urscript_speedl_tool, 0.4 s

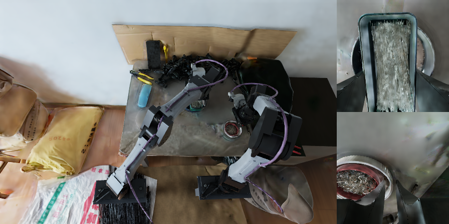R 366 841 343, -6 99 14, 93 1 37, 15. L 135 793 486, -5 83 56, 100 1 8, 64. Camera 857, 0 89 45, 100 0 0

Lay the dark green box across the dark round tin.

speedl(in_tool([0.000, 0.000, 0.000, 0.00, 0.00, 0.00]), a=5) # right
rq_move(211) # right
speedl(in_tool([0.001, 0.000, 0.001, -0.01, -0.01, 0.00]), a=5) # left
rq_move(189) # left
